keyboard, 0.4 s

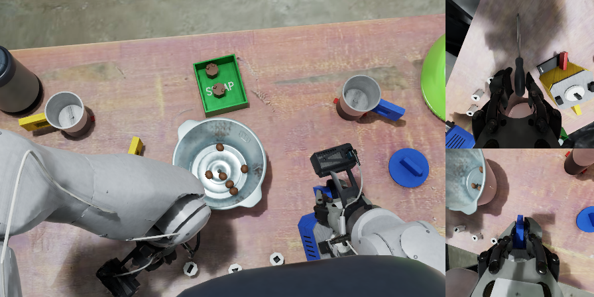R 186 969 131, -27 84 47, 94 13 31, 14. L -138 1004 31, -26 93 -24, -70 -2 71, 25. Camera 1082, 0 98 22, 100 0 0

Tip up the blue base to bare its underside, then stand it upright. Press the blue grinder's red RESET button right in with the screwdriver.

R> a5 r37 w7 i11 e2 j13 x14 L> d13 r39 w34 i7 q12 l10 x25
